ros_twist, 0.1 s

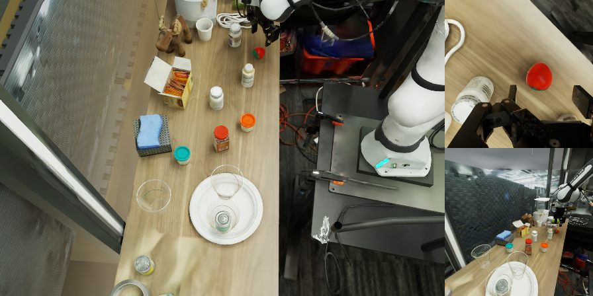R 472 -283 95, 0 0 -100, -76 65 1, 67. Camera 406 638 1105, 9 -42 -90, -98 -22 0

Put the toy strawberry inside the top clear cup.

twist: {linear: {x: -0.001, y: 0.000, z: -0.073}, angular: {x: 0.00, y: 0.00, z: 0.00}}
gripper: {position: 0.067}
